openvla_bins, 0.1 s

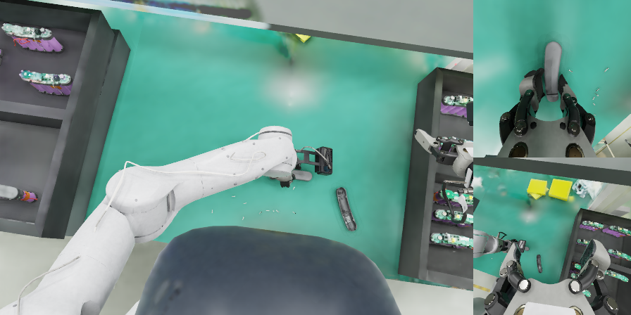R 402 -56 729, -9 -65 75, 100 -8 6, 121. L 147 46 1066, 26 23 94, -5 97 -22, 25. Camera 1068, 0 -22 -98

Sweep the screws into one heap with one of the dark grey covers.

128 128 128 128 128 128 255 128 135 127 128 129 130 0
